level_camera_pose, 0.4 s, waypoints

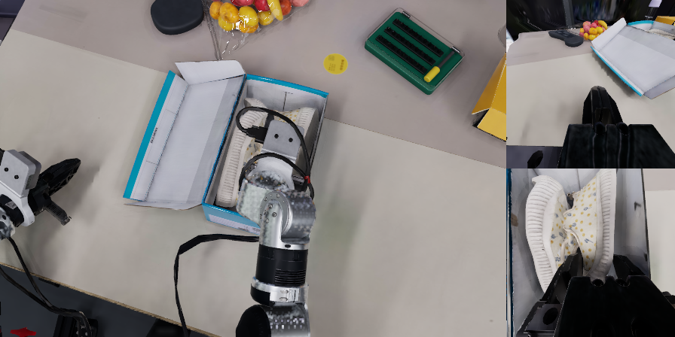R 39 822 325, 16 84 52, 95 0 -30, 52. L -279 815 341, 58 34 74, 79 -1 -61, 0. Camera 883, 0 93 38, 100 0 0
R510706331516584552595500470052 L430704335558534574579499439000

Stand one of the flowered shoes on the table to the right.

R510709330515585550595501470011 L430704335557534574579499439000
